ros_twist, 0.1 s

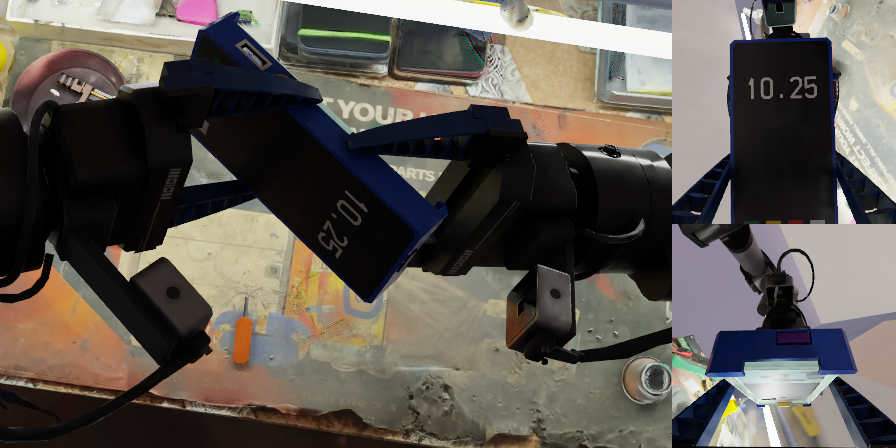R 340 4 219, -17 91 37, 42 -27 87, 88. L 363 47 221, 38 -82 -42, -40 27 -88, 88. Camera 206 -12 789, 19 3 -98, 14 -99 0

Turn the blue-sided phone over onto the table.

right_twist: {linear: {x: 0.000, y: 0.000, z: 0.000}, angular: {x: 0.00, y: 0.00, z: 0.00}}
right_gripper: {position: 0.078}
left_twist: {linear: {x: 0.000, y: 0.000, z: 0.000}, angular: {x: 0.00, y: 0.00, z: 0.00}}
left_gripper: {position: 0.075}
